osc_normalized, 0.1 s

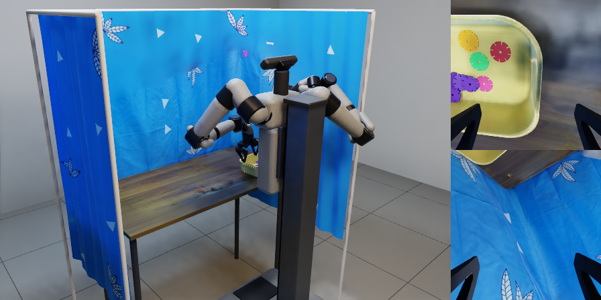R 199 -253 386, 78 -1 -63, 29 89 34, 89. L 294 -123 103, 1 -13 -99, -15 98 -13, 89. Camera -1081 1152 824, 73 -59 -34, -63 -78 0

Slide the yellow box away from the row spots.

[0.000, 0.000, 0.000, 0.000, 0.000, 0.000, -0.98, 0.003, 0.005, -0.026, -0.003, 0.002, -0.008, -0.89]
